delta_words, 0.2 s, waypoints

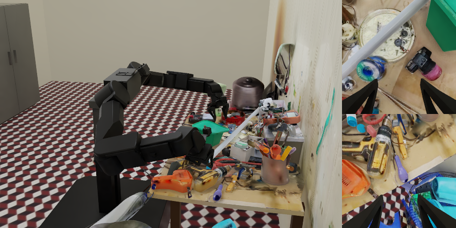R 130 657 1244, 41 86 32, 77 -14 -62, 53. L 280 730 1940, 19 84 -50, -94 1 -34, 65. Base. Camera 818, 0 34 94, 100 0 0

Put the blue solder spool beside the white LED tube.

R right 0 open 1 L right 13 up 4 away 9 tipaway 1 ccw 8 tipleft 3 open 2 B500500500
